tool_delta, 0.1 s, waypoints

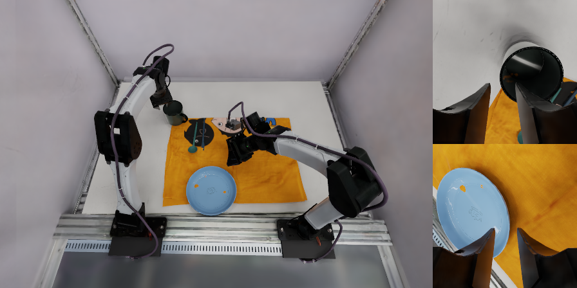R 56 760 351, -64 76 11, 65 46 61, 30. L -238 724 604, -22 87 44, 91 2 42, 33. Camera 850, 0 87 49, 100 0 0

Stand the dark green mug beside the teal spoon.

R483506513503495502501 L500500500499500500501
